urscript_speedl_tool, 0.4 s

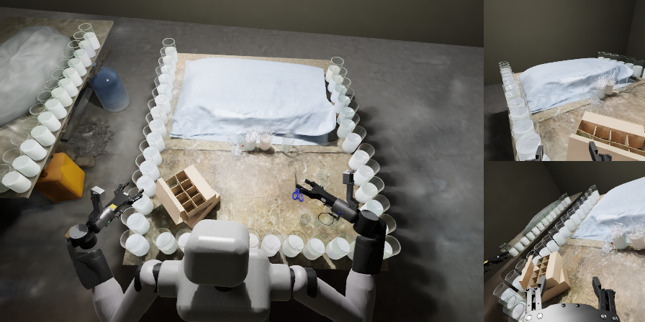R 268 933 464, -73 21 65, 64 54 55, 70. L -434 1023 484, 42 27 87, 90 1 -44, 70. Camera 1320, 2 85 52, 100 -2 0

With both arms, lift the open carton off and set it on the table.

speedl(in_tool([-0.045, -0.070, 0.195, 0.41, -0.19, 0.41]), a=5) # right
rq_move(0) # right
speedl(in_tool([0.000, 0.000, 0.000, 0.00, 0.00, 0.00]), a=5) # left
rq_move(0) # left
